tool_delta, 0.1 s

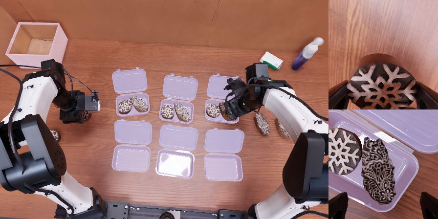R 283 721 329, -6 97 22, 91 -4 42, 71. L -304 712 302, 6 100 5, 12 4 -99, 62. Camera 803, 1 91 41, 100 -1 0

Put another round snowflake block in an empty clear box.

R481521489501500503501 L524536487503502503459
